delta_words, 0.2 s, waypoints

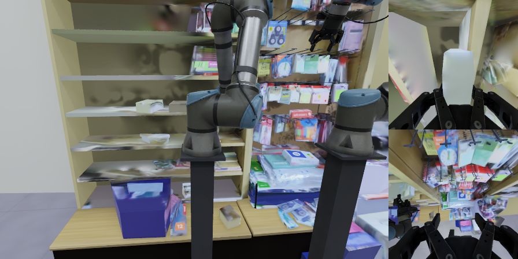R 663 -138 1100, -2 88 48, 100 0 2, 88. L 189 175 1245, -38 0 93, 0 100 -1, 63. Camera 887, 0 25 97, 100 0 0

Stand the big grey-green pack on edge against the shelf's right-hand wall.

L up 9 tipaway 0 close 40
